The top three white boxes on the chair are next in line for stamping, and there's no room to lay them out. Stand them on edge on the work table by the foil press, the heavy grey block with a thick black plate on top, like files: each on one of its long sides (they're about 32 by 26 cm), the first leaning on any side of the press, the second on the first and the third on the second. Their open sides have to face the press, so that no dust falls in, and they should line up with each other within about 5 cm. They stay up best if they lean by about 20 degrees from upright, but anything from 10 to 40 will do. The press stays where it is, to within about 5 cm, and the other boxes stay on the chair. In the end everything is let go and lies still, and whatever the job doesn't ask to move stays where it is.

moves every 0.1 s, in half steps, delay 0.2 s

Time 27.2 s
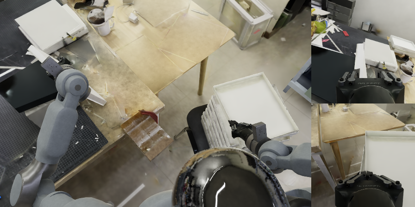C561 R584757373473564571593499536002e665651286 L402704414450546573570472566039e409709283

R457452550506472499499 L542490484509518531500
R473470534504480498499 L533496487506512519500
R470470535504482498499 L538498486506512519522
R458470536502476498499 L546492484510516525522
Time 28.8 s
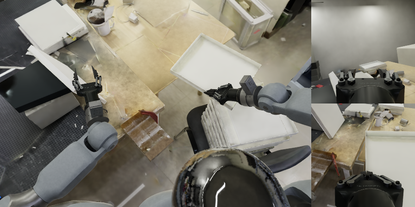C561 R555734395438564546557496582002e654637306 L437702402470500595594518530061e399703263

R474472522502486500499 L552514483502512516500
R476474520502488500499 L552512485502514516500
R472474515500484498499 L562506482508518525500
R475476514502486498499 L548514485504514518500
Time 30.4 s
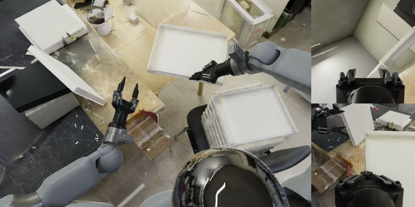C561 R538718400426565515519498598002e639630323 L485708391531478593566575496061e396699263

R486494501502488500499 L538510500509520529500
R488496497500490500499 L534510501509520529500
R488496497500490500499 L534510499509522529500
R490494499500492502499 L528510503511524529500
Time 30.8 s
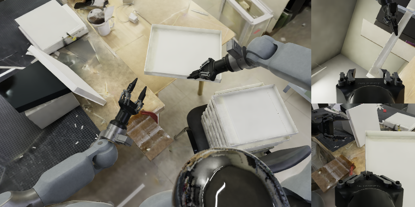C561 R536717400425565509511499599002e637630325 L495710391550481584548587492061e395696265

R490496499500494500499 L526508505511522527500
R492498499 L510508505506512517500
R492498497500496500499 L510506503504512517500
R494496497500494500499 L516508502506516521500
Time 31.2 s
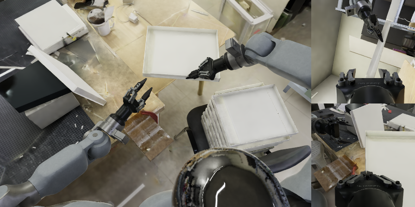C561 R534717399424565506507499600002e635630327 L501711391565485575531595492061e394693268

R494496499 L510500505506514517500
R494498501 L508504505507512515500
R494498499500498502499 L508504503506514517500
R492498499500496502499 L508504505506514517500
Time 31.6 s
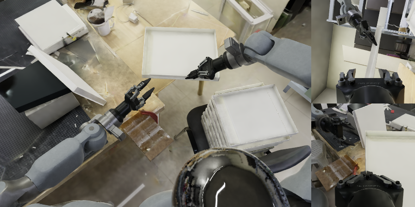C561 R534716399424565504504499600002e634630327 L504712391574491567518598494061e393692271

R496498500 L504502504505508511500e504504504
R496498500 L503504506505510513500
L508502503508518519500
L501496510510514517500
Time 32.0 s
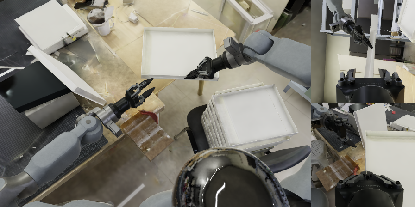C561 R533716399424565502503500600002e633630328 L507714390582498557505600497061e394691273

L497498508505506509500
hold
hold
hold
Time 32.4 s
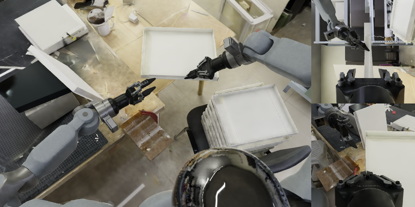C561 R533716399424565502503500600002e633630328 L507713391585500553499600500061e395692276

hold
L524504518498498500495
L545508534498498500495
L551506533
L535506530
L528504525
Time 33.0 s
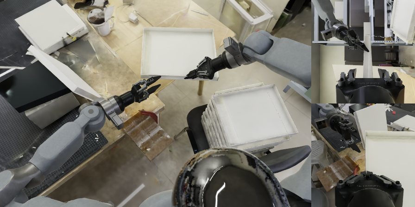C561 R533716399424565502503500600002e633630328 L514714396584501554500600499057e398695280

L524500520
L519502516
L515502513
L513502511e514518505
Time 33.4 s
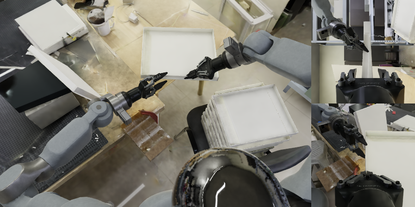C561 R533716399424565502503500600002e633630328 L520714400584501554500600499057e402699285

L511500509e514516505
L509498507
L509500507
L509498509
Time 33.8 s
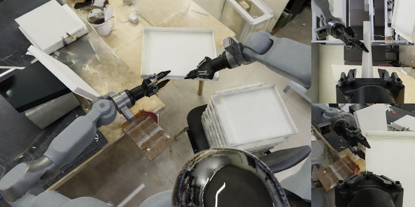C561 R533716399424565502503500600002e633630328 L522715402584501554499600499057e404702286

L505500509
L502502504500500500460
L500502502500500500460
L500500500500500500460
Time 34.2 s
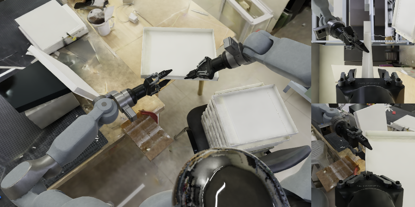C561 R533716399424565502503500600002e633630328 L523715403584501554500600499036e405703287

L502500498500500500473
L502500498500500500473
L502500500500500500473
hold
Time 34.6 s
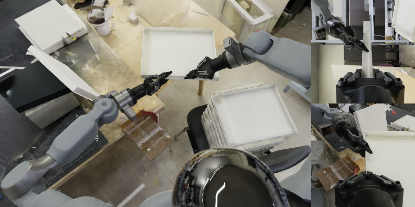C561 R533716399424565502503500600002e633630328 L523715403584501554500600499028e405703288

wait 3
R500500500500498500540
R500500500500498500540
R500502500500500498534 L498496500
R502504498500500498515 L498494502
L498494502
L498496502
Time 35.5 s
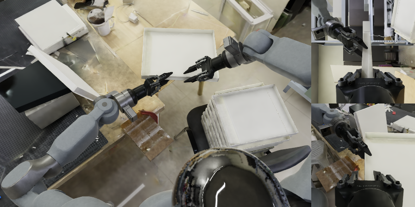C561 R533716399424565502502499600041e633630328 L524715403584501554499600499028e405703288

L498496500
hold
R500470500
R500440500
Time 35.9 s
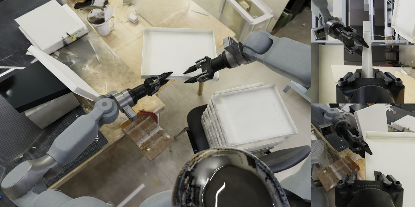C561 R533715398424565502502500600042e633629327 L524715403584501554499600499028e405703288

R498444504
R528464501501512506500
R557478495501524510500
R559482494501524508500
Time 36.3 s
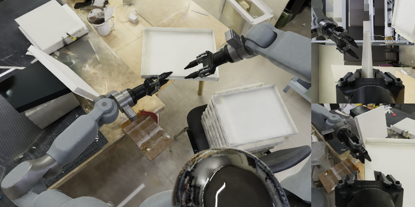C561 R536706399423564507507499600042e638627322 L524715403584501554499600499028e405703288

R555490491499520506500
R563492494499520508500
R575496497499522508500
R545498496500514504500
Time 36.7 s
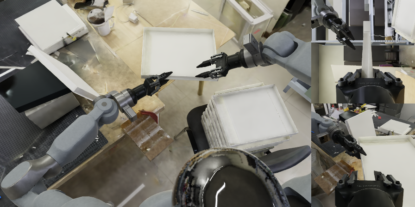C561 R547704398422560517521499598042e647628313 L524715403584501554499600499028e405703288

R543502496500512504500
R559504496500516504500
R574508499500520504500
R571508497500518504500 L500500500498500496490
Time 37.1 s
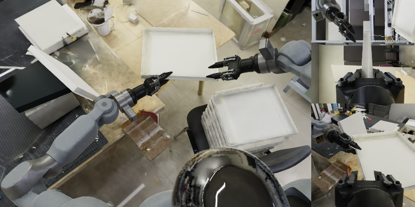C561 R561705398423558527533500594042e656632302 L524715403584501554499600499028e405703287

R571512497498516504500 L498498502499498492490
R566512498498516504500 L498500502497498492490
R566514498500516504500e527540448 L496500502495496485490
R569516497500516504500e525542446 L494496501496494482490
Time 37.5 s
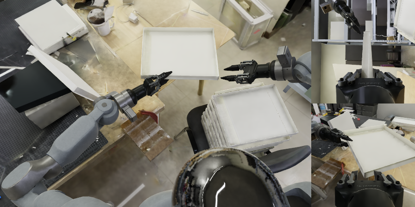C561 R573707397425556534543502590042e661638292 L523714403584498555504600498028e406704287

R561514496498514504500 L494502501496496483490
R559516496498514502500 L488494503494494479490
R567520496500516502500 L482488504492492475490
R559518496500514502500 L484492500492494479490
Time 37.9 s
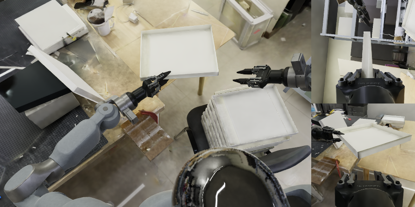C561 R587711397428555542553503585042e666645282 L521712403580487559520598495028e407707284

R559520496498514502500 L480488502492494477490
R565520496498516502500 L471480505491492473490
R555520495498514502500 L478486502492494479490
R553520495498512500500 L474482501492494479490e504516478
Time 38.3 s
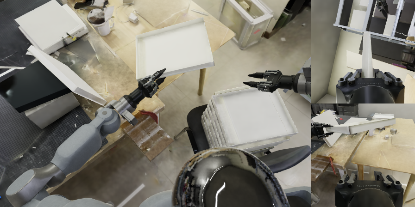C561 R599715395432555548561505579042e668651274 L515710404573478564536593490028e407709281

R563524496498514500500 L461474504489492473490e503516474
R551520497500512502500 L472482501492494479490
R551522495500512502500 L470478501492494479490
R559528492498514500500 L453472506487492473490
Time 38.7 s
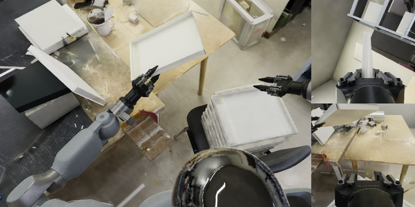C561 R608719394436556553566505575042e668655269 L509706405567472569549586487028e407711277

R547522494498512500500 L466480503492494483490
R545520496498512500500 L463480504492492483490
R557526493498514500500 L447474509487490473490
R543520494500512500500 L463482504492494481490
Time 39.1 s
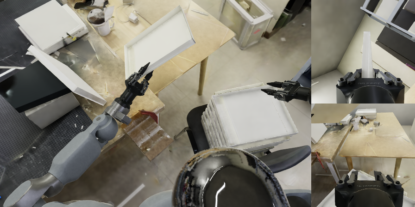C561 R617724393440557557571506570042e668660263 L501702407558468575563576484028e406711274

R541520494500512500500 L463480504492492483490
R547524493498512500500 L447478509484490476490
R539522494498510500500 L459480506490492483490e498502480
R539522496498510500500 L461480506492492483490e502506480
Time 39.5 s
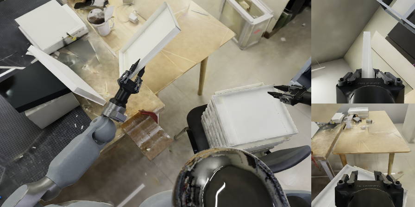C561 R627729391446557561578506563042e668663258 L489697410545467583577562482028e405710270

R545526492498512500500 L449482509486490477490
R537522492498512498500 L459484508491492485490
R535524491498512498500 L459482508490492483490
R537524492500512500500 L445486513484488476490
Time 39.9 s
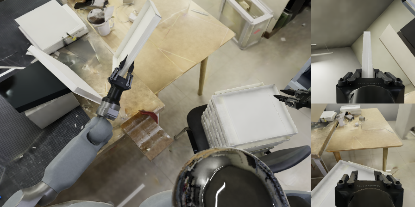C561 R635733390451559565582506557042e668666255 L479694412535469588585549483028e403709266

R531520493498508500500 L457484508489492485490
R533524491498510500500 L461488508489492485490
R537526492498514498500 L445492513484488478490e504508484
R529524491498510498500 L459490508491490485490e505510488
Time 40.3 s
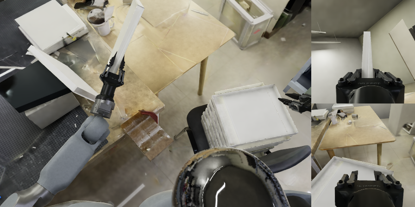C561 R641737389456559568586506551042e667668252 L468693415524475594593535486028e403709264

R525520490498508498500 L461490508490490483490
R533524491498512498500 L444498517482486476490
R525520492498510500500 L463490510491490487490
R521518492498510500500 L465494511491490487490
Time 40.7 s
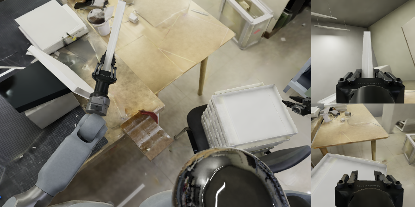C561 R646741388462560570589505545042e667670250 L458693418513482598597522491028e403709263

R527522493498512498500 L448502515484486478490
R527526491498514498500 L438498518482480476490e521524508
R523526490498514498500 L442498518482480476490e527530515
R519524490498512498500 L448504519482480476490
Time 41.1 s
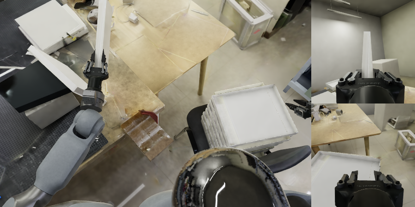C561 R652745387468562572593503538042e666671247 L447694420500492600600509501028e404711264

R517520490498510498500 L444506519484480478490
R511516493498510498500 L450512517484480476490
R507514495498510498500 L448518517482476478490
R503510494498508498500 L454520516482476478490
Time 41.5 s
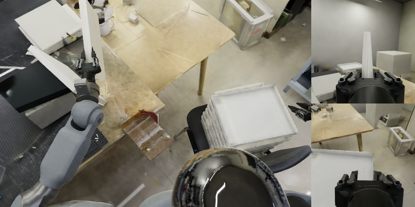C561 R656749386476563574596501529042e665673245 L435698424483510598598491518028e412717271

R503510494498508498500 L456520514484476478490
R504508496500508498500 L461524512484476478490
R502508496500506500500 L465524511484476478490e523500552
R502508496498506500500 L467524509484474480490e517490556
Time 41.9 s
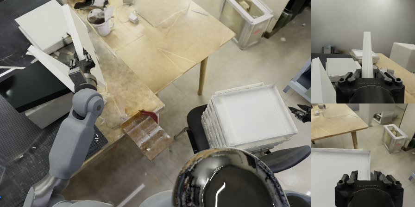C561 R657750385481564575597500524042e665674244 L427703426470525592592481535028e418721279

R502506498 L471522505486476483490
R500502500500502500500 L489518505491486487490
R502502498500504500500 L488514503491486489490e503488528
L484514498491484489490e499482532
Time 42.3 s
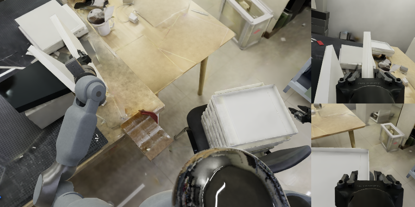C561 R657752385484565575598499521042e664675243 L421708426459539582581474552028e423720289

R500502498 L486510501493484491490
L494512501495490493490
L500508502497492494490e500488518
L494508497495490493490e496486518
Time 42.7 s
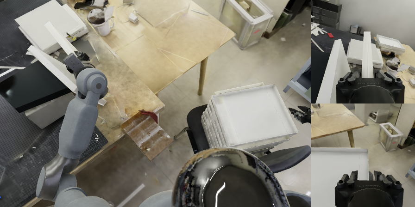C561 R657752385484565575598499521042e664675243 L418711426454546576574472561028e425719294

R502502500500502500500 L494506497495490493490
L494506497495488491490
L496508500495488491490
L496502502498492496490
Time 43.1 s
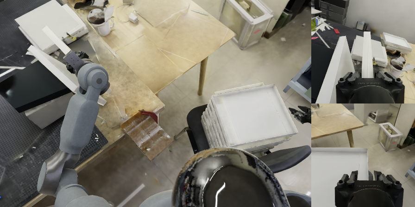C561 R658752385485565575598499520042e664675243 L417712424451551571568472567028e426717297

Le492492503
Le488492499
hold
hold
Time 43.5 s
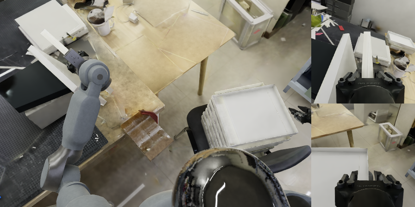C561 R658752385485564575598500520042e664675243 L416712424450553569565471570028e427717299

hold
R502520518500502500500 L495512489500500498490
R502542538 L490524479
R504556541498502498500 L490528479502500498490
R507556531 L497518490
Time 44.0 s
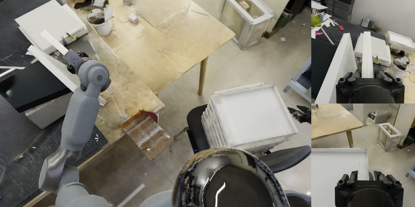C561 R657757390485564576598501519042e666672250 L415716422450553569565470570028e425718296

R508550521496502496500 L499512494
R511540515e496528522 L497508494500500498490
R505528515e490554497 L496506496
R501522512 L498502498
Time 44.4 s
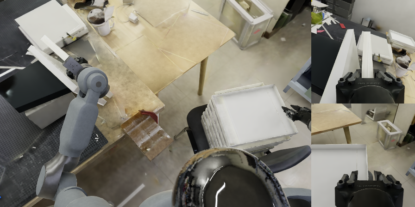C561 R658766393487565575598498518042e667670260 L415718421451553569565469570028e424719293

R503518508 L500504500
R503514506
R504514504 L500504498
R504512504 L498504498
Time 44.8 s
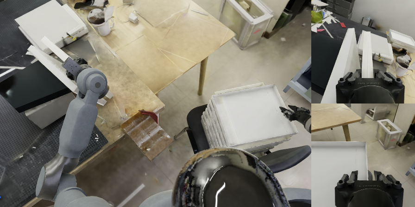C561 R657770395487565575598499517042e666678259 L415719421451553569565469570028e424719292

R504512502
R504510502 L500502500
R502512502
R502508502
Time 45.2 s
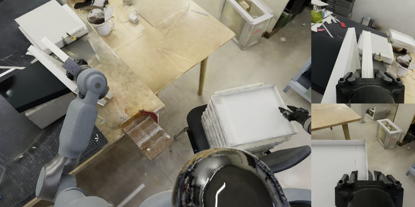C561 R657772396487565575598499517042e665680260 L415719420451553569565469570028e424719292

R502504500500500500460 L500502500502502500514
R504500500500500500460 L500502500502502500512
R504500498500500500469 L498500498500500500511
R504500498500500500488
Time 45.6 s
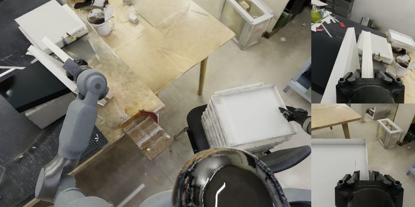C561 R657773396487565575598499517012e665682260 L414720420451552570565468569036e424719291

R504502498
hold
hold
hold
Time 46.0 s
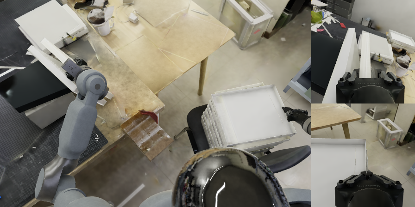C561 R657773396487565575598499517002e665681259 L414720420451553570565468569039e423719291

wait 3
R500484500502502500499 L495480493
R500468500 L491456489
R491458507511506509499 L487436489503502506500
R489458513518510518499 L491432489505506511500
R477462512520514522499 L505452488506512521500
R468454521524516524499 L515462489511516529500
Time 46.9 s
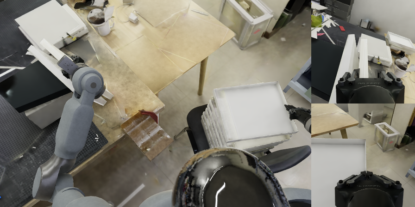C561 R658767397488559580599504512002e665679258 L413710418451551571568470567039e420717290

R451448531522514522499 L529482487507518527500e456484458
R446452535518512520499e480556482 L532484485506514523500e461480466
R442446541520510518499e477560488 L530478485508514523500
R463462529513506511499 L523494490503510512500
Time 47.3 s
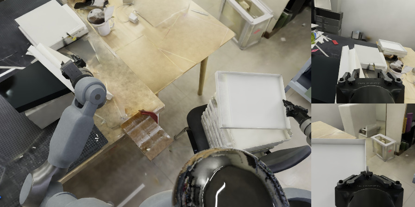C561 R651759401489546588598518502002e663685254 L416703416451536579579480558039e414714284

R459464528509502509499 L521492488503508512522
R450460535509504509499 L529486487506510517522
R436454540511504511499 L540488482506512521515
R453466530507502509499 L527492487503508512500
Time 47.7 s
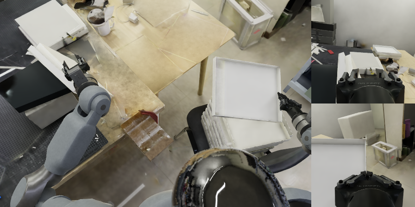C561 R644752407491539592597524499002e660693254 L421701413453528584585488551057e410712280

R453468530505502507499 L531490487503510512500
R446464535506502505499 L538486484506512519500
R430456539508500505499e474546524 L548490479506512521500
R451466527506500505499e480536516 L534496485503508512500
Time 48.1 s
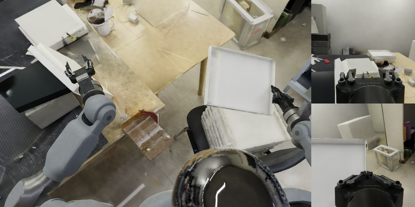C561 R635747413492535593596528497002e657699256 L428698410457519588589497545060e407711277

R451466527504500504499 L536494485503510512500
R447464533 L542488480506512519500
R432454540506498503499 L555492475506514521500
R432456540 L559492476506514523500
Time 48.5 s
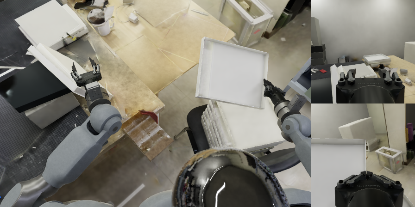C561 R625741420493534594596529497002e653706262 L437695406462510592592508537060e404708274

R432458538502498502499 L561492476506516523500
R436460534 L556498477504514520500
R436456534500498500499e470532543 L559498476504514520500e497500488
R435460532498496498499e467532547 L565500474504516522500e497500488
